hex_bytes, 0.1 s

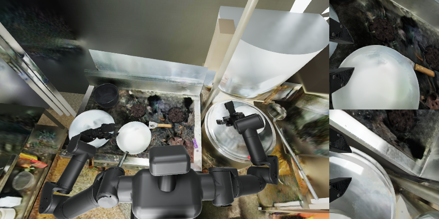R 434 1058 568, -15 87 48, 92 -6 40, 47. L -306 1071 487, 39 78 49, 34 37 -87, 47. Camera 1232, 2 85 52, 100 -3 0

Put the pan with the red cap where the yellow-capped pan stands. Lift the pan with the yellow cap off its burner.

7D78437F77E07957EF92180F8477FA7A47F88D1933
